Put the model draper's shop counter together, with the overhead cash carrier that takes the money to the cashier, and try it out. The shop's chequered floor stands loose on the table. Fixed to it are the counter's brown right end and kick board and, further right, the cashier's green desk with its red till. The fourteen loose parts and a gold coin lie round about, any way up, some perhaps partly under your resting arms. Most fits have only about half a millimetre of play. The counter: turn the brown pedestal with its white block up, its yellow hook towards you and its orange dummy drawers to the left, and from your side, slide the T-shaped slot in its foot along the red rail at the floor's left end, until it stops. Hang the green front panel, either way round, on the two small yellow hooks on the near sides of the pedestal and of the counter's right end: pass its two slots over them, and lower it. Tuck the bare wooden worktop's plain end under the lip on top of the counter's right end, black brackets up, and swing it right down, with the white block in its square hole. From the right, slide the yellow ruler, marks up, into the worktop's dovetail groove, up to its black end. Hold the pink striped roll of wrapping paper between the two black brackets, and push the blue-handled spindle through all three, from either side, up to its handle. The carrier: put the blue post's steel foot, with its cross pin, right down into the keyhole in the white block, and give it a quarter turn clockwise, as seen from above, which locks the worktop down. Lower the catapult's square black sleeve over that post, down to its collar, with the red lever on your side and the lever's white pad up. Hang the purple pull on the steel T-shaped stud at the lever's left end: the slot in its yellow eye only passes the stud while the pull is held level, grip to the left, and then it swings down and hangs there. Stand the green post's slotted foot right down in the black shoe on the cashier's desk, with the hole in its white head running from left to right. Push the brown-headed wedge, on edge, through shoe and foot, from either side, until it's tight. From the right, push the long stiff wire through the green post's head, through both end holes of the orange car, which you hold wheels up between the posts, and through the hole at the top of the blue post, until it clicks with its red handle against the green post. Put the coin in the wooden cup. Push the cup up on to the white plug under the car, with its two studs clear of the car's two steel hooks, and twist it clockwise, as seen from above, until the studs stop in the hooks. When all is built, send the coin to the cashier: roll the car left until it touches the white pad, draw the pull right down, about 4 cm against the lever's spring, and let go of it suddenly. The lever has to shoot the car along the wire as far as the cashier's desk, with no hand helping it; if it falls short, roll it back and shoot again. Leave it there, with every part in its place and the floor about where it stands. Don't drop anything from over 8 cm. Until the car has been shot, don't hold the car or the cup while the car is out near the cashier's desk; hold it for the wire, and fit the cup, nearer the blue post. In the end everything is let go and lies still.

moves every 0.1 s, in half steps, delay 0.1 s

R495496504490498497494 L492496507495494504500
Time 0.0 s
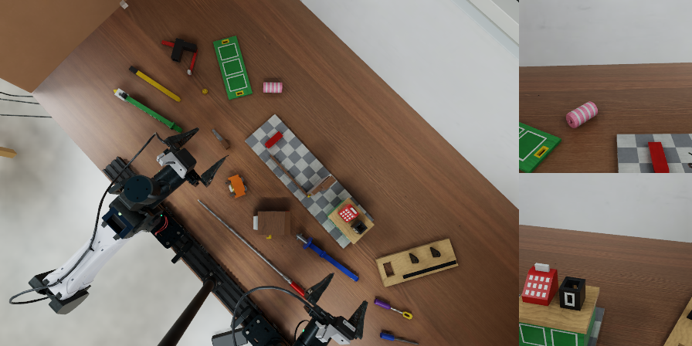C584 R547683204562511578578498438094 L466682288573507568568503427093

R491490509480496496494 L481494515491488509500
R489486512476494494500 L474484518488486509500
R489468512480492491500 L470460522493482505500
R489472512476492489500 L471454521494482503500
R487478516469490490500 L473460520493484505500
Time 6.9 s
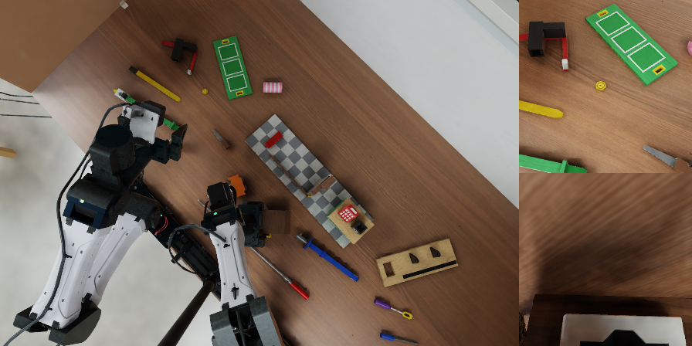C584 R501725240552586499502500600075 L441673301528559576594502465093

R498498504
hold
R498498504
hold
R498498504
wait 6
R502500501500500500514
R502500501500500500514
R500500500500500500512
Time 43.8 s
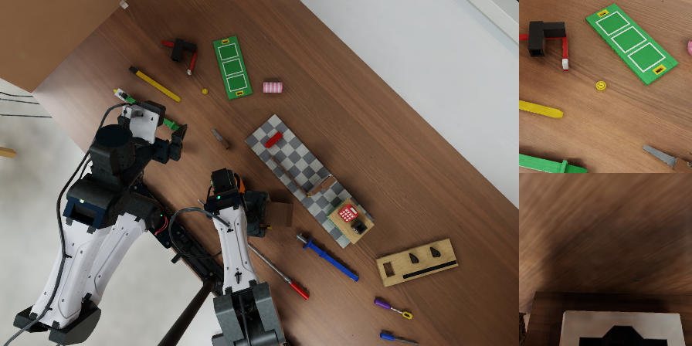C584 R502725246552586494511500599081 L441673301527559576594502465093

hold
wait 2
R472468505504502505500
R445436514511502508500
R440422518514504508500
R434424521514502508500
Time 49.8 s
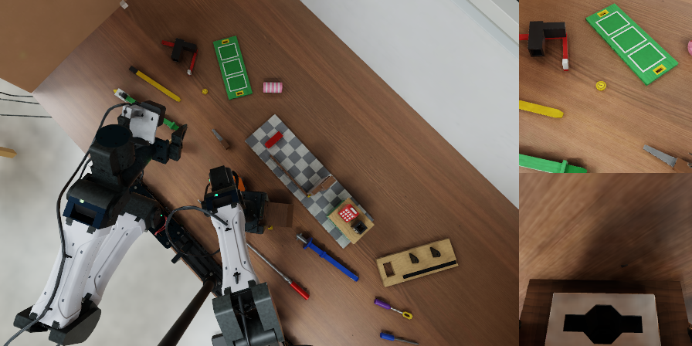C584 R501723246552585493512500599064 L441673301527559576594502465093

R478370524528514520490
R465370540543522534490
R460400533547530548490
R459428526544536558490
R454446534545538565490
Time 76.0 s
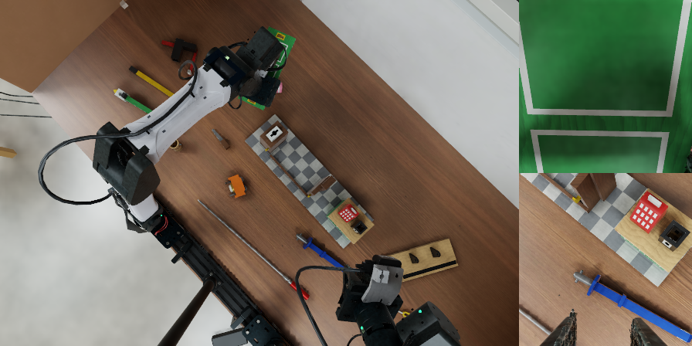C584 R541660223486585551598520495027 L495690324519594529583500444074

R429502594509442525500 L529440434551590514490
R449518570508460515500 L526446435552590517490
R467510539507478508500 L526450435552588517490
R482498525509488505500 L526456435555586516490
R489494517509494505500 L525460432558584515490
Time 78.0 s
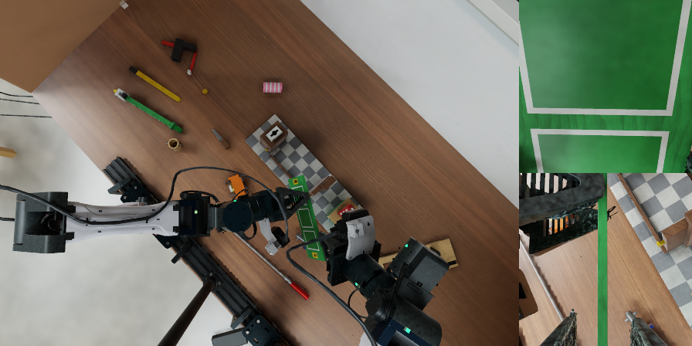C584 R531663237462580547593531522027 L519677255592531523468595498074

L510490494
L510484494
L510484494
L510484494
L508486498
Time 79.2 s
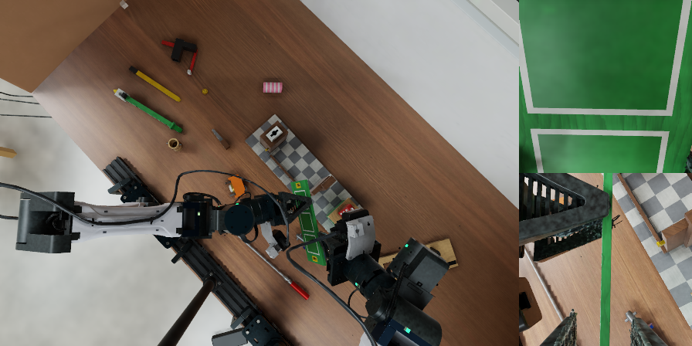C584 R531663237462580547593531522027 L520677254593530522469595500074

hold
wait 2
R489524503498506504500
R479546505496510507500
R475548496490510510500
R476542489489510508500
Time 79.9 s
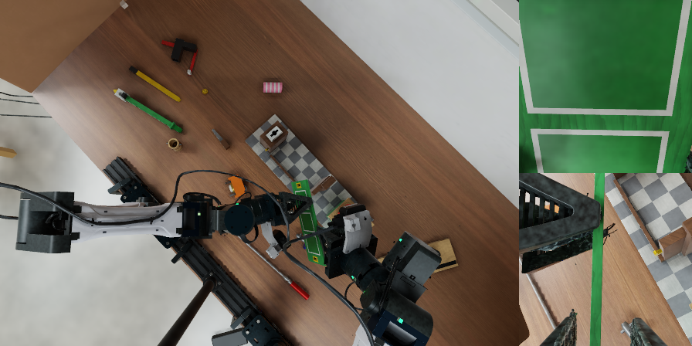C584 R529668239461579547592533520027 L520676254593530522469595500074

R485532499494508503500
R486538497492506502500
R489534494492504502500
R492534493490504501500
R493530492491504500500
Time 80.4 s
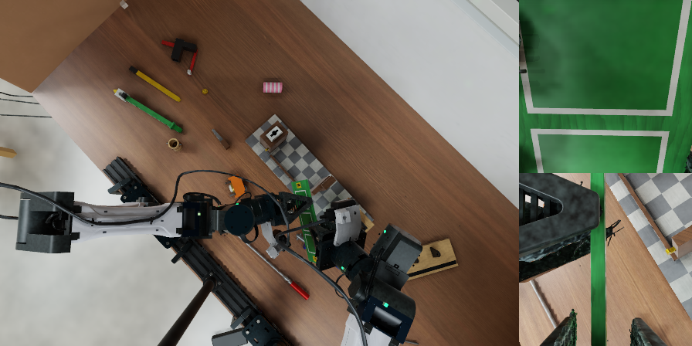C584 R527673241461580547592534519027 L520676254593530522469595500074

R493524496496502500500
R493520501498500499500
R492516502500498500500
R487514502500496500500
R491516500
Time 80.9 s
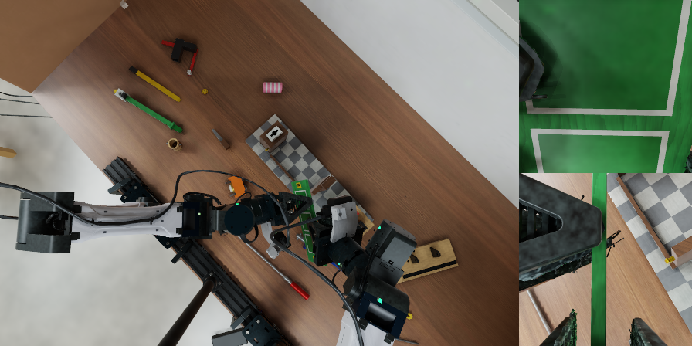C584 R527673243462579548593532521027 L520676254593530522469595500074

R491518495
R495518493
R495518493
R496518491
R496518491
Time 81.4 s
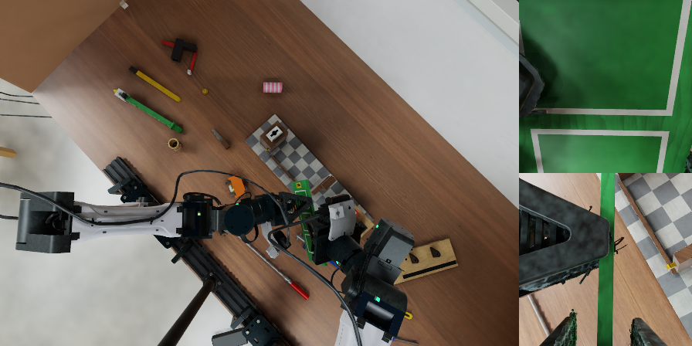C584 R526673244462579548593531522027 L520676254593530522469595500074

R498514492
R498508495
R499504497
hold
hold
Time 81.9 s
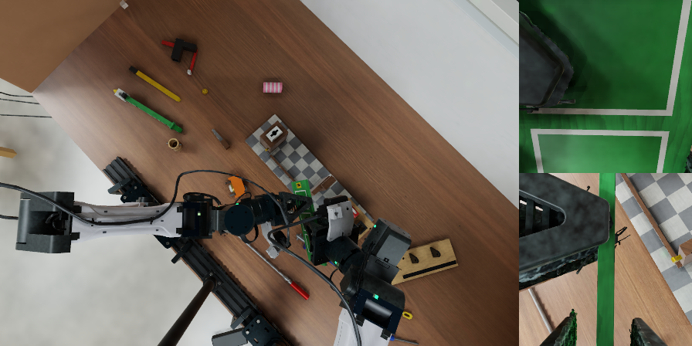C584 R525675243461580547592533521027 L520676254593530522469595500074

hold
hold
R502500501500500500473
R500500500500500500473
R502500501500500500492
R500498500500500500495
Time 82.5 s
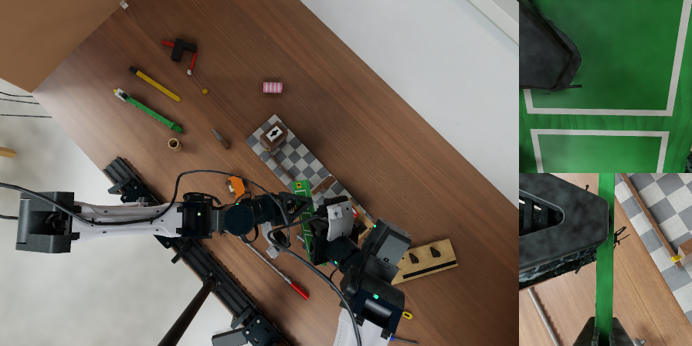C584 R525675243461580547592532521006 L520676254593530522469595500074

R500500500500500500495
R500500500500500500495
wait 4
L500500500500500500516
L500500500500500500516
L500500500500500500514
hold
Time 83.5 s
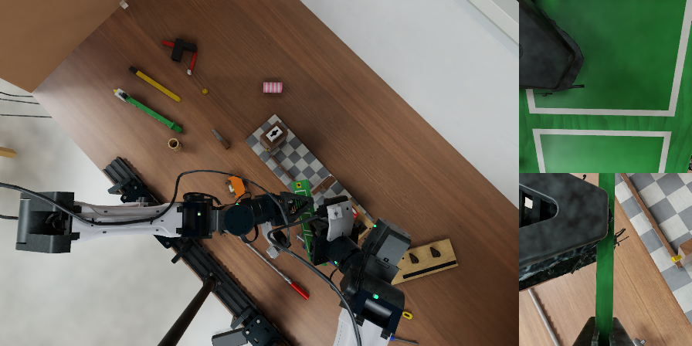C584 R525675243461580547592532521006 L520676254593529522470595500089

L471490498498496499500
L443480496494494499500
L420476489494494499500
L415490481493496501500
L427522483489498508500
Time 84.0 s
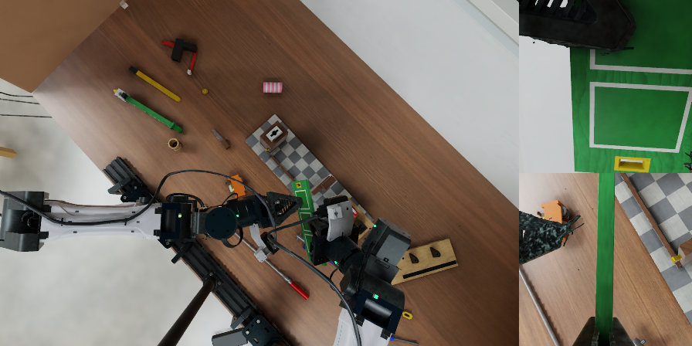C584 R525675243461580547592532521006 L512668253594526523473596498089

L441540491487498511500
R504522522505486482495 L453554499481496515500
R510544544511470463495 L454560505475498516500
R489580571518456458495 L452564506465496518500
R470606586521448457495 L446568503459496517500
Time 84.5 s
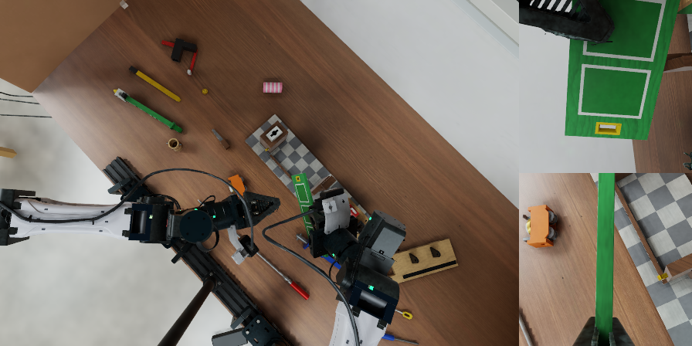C584 R526678249466580549593522530006 L501670253592532523470595488089

R447616578518448467495 L436580502440490518500
R434614567514450474495 L424592502424486518500
R440582556511460476495 L432590504412476512500
R448554554510466478495 L444582502407472504500
R461536538497476480495 L470580504404468501500
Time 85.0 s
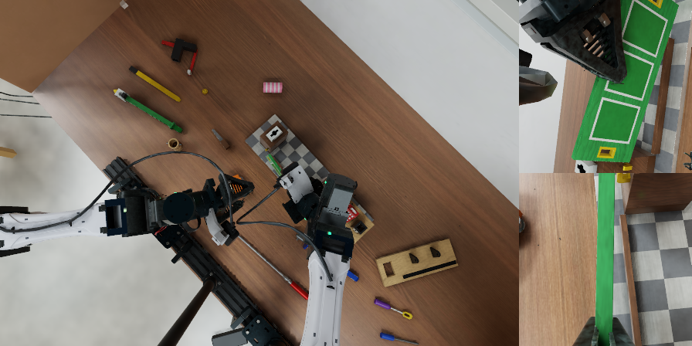C584 R513701266465581547579499561006 L486680258586546521471578445089

R470526530489482483495 L486580509403464498500
R499518527487492486495 L512580525409460492500
R522516526489500492495 L528582540414454490500
R528508520494504494495 L534600530432466500500
R523498517 L534612514447478510500
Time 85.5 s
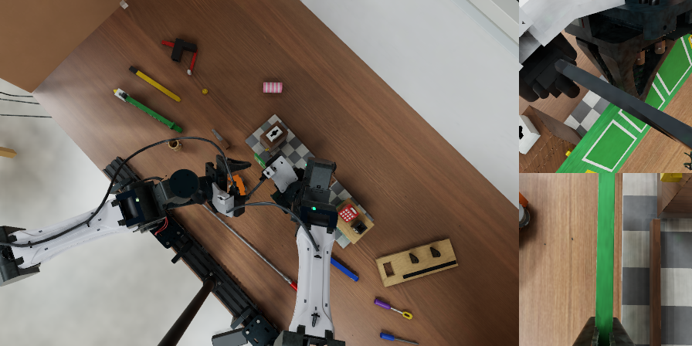C584 R509708269466587535575502566006 L490687268587545522498548412089

R517488514 L514592499464490512500
R515486515 L494568490477496513500
R516488513 L486540488487500507500
R516488513 L488530489490502506500
R512490511 L486534488492502507500
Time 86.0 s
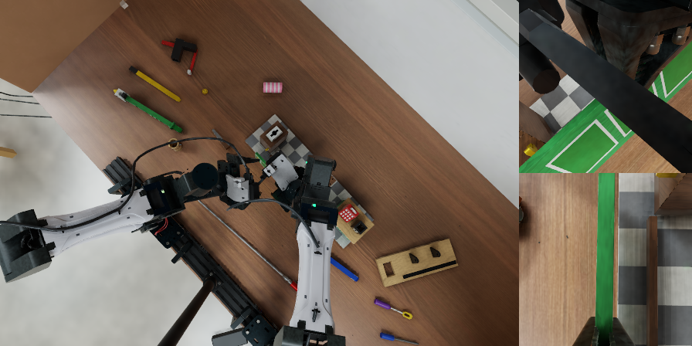C584 R510708270467588535575502566006 L495696270584550521504533406089

R511496506 L486534488492502507500
R504502500 L487528491494502506500
R503502499 L494516494
L496508498
L498506499
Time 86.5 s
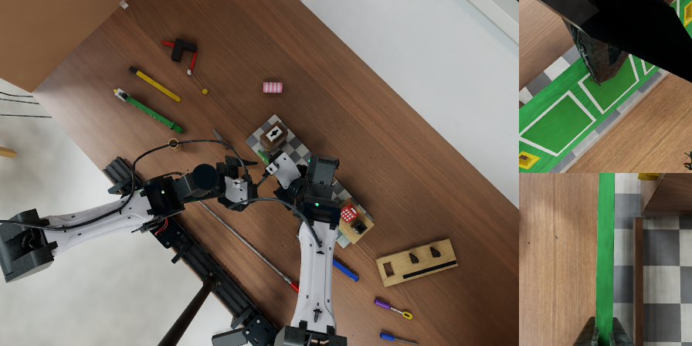C584 R511707271468588536576501566006 L493700269583553519502529404089

hold
hold
hold
hold
R501502503498498504495
R499504506499496506495
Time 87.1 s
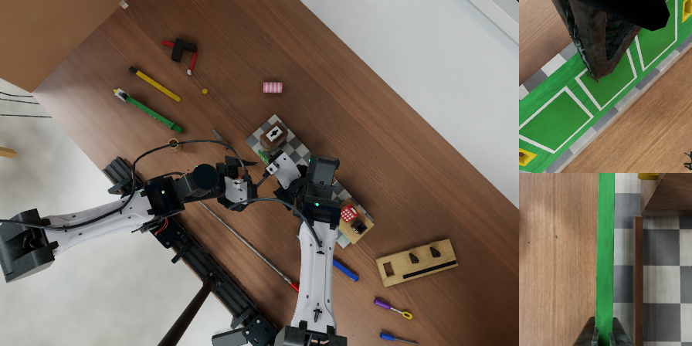C584 R512707270468588536575501566006 L493700268583553518502529404089

R503504511499496506495
R501500510502498505495
R501496510
R501494510503498504495
R498494508
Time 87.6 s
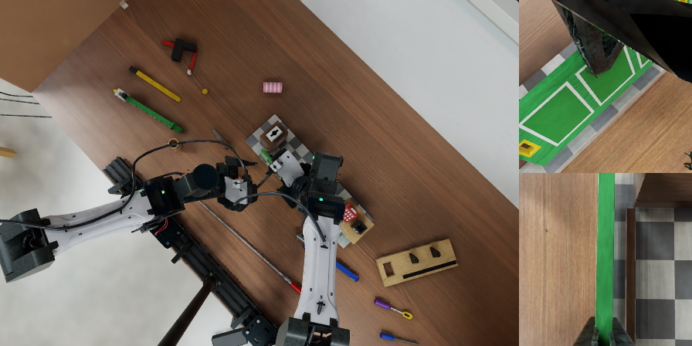C584 R514709272468588534576502566006 L493700268583553518502529404089

R495496504
R492496502
R492496502
R492496502
R493496501
R493496501
R495496502
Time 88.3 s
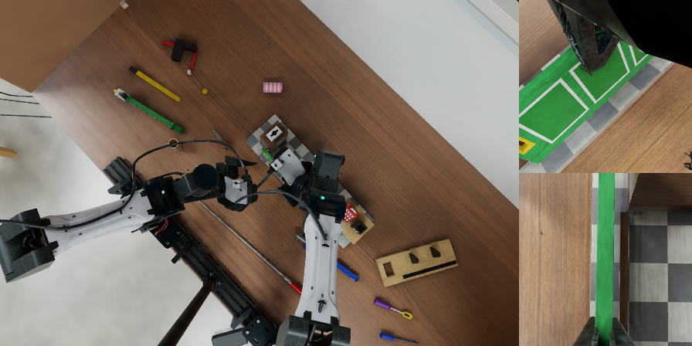C584 R514708272467588535575502566006 L493700268583553518502529404089

R496498500
hold
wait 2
R502500501
R505500503
R507500504
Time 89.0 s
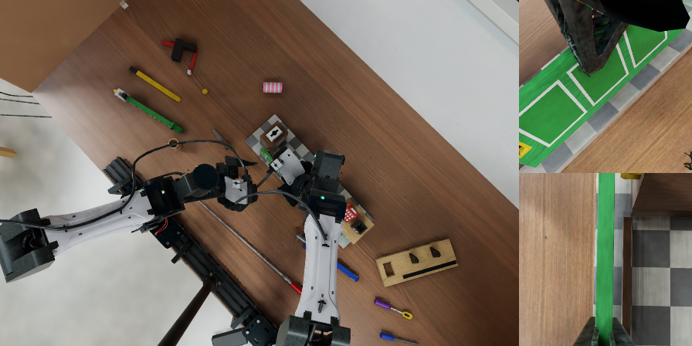C584 R513708273466587535575503566006 L493700268583553518502529404089

R509500505
R507500504
R505500503
hold
hold
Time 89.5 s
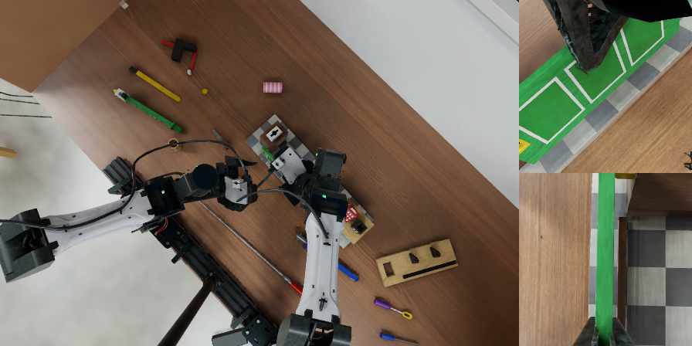C584 R514708273465587535575503566006 L493700269583553518502529404089

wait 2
R506500506502502496508
R510500510503502495500
R513500509
R515500510
R517498511
R516498513504502497500
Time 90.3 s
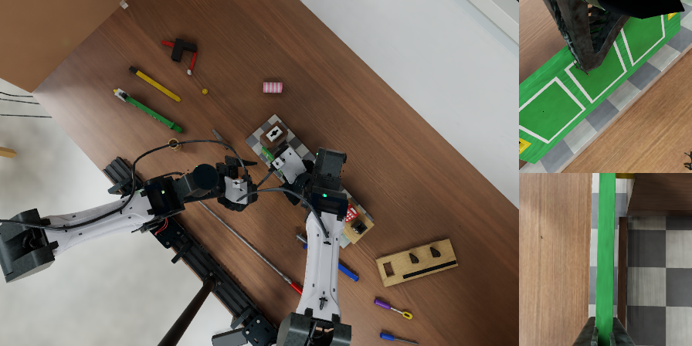C584 R514708273465587534575504566006 L493700269583553519503529404089

R516498513
R516498513505502496500
R516498513504502493500
R517498511504502493500
R517498511504502493500
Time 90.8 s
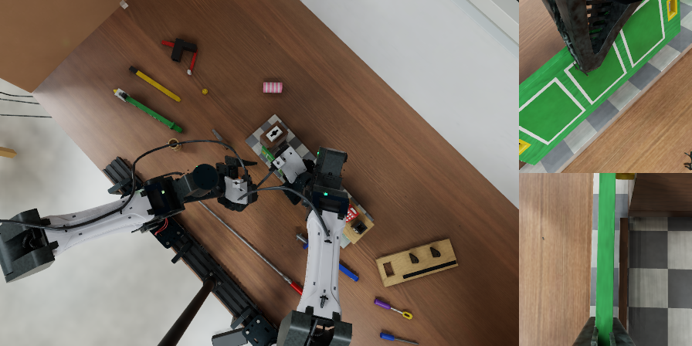C584 R514708273464587533575505566006 L493700269583553519503529404089

R517498511506502494500
R517496511506502494500
R515496510504502493500
R489490499504500497500
R463484485504498500500
R463484485
R490486490
R511488497501500498500
R511486497
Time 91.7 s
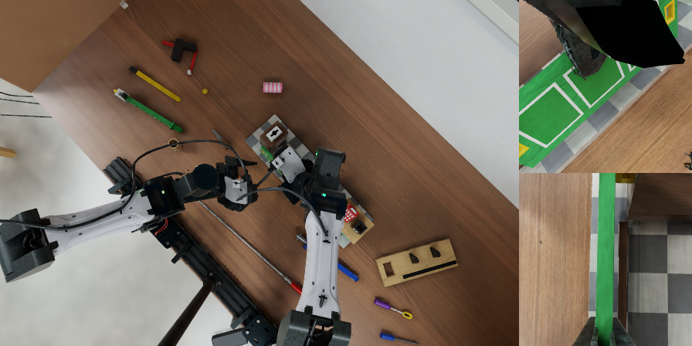C584 R514709274464587535575504566006 L493700269583553519503529404089

R506486501
R504502493498500499500
R503516486496500500500
R502518483
R500520484
R498524483
R502512492498500499500
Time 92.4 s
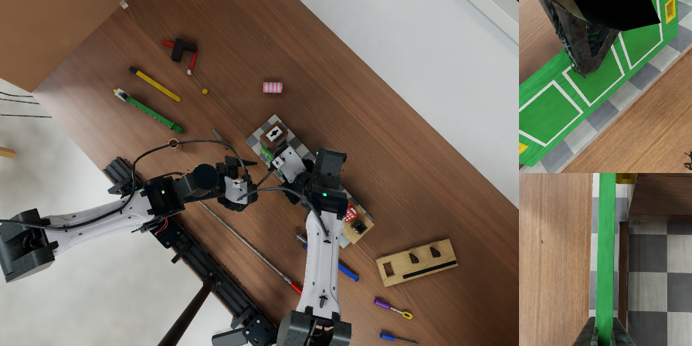C584 R514709274464587535575505566006 L493700269583553519503529404089

R506498501501500498500
R508496502
R510494503
R513494505
R516494509
R519494508503500495500
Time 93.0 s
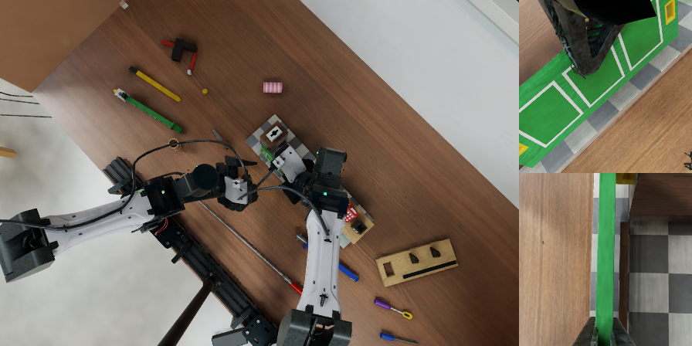C584 R514709274463586534574506566006 L493700269583553519503529404089

R519496508502500492500
R519494508505500491500
R519494508505500491500
R519494508505500491500
R519494508505500491500
R518494509505500491500
R518494509505500491500
R518494509505500491500
R519494508505500491500
R497492494502502496490
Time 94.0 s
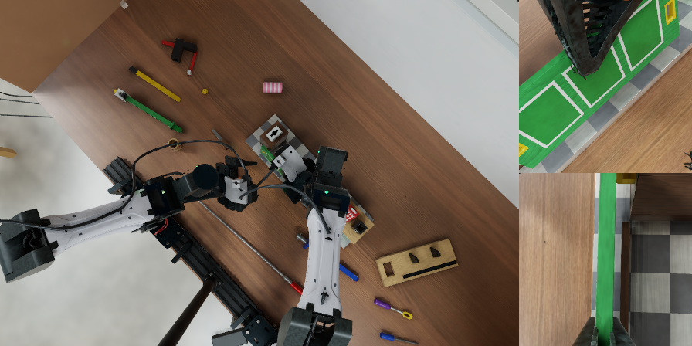C584 R514709274462587533574507567006 L493700269583553519503529404089

R477490483500502500494
R466490475498502504494
R467488473
R484488475500500496494
R493488480503498490494
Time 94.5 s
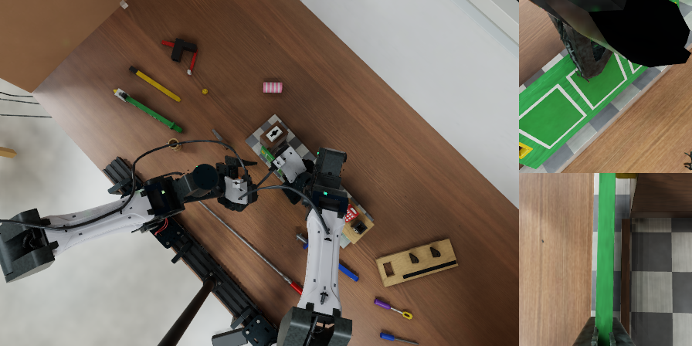C584 R514710274463586534575507566006 L493700269583553519503529404089

R492486482502498492494
R490486481499498493494
R488484480501498494494
R489484483
R494486486
R501488489500500496495
R506490494
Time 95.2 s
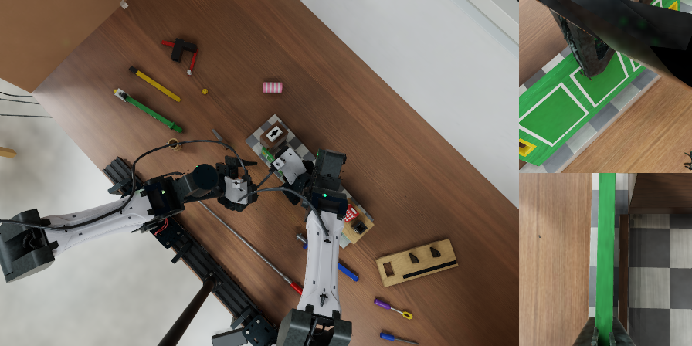C584 R514710273464587534575505566006 L493700269583553519503529404089

R508490498499502497495
R504490500
R500488496
R495484493502500496494
R495484493
R494484490
R494484490
R494484490
R494484490
R494484490
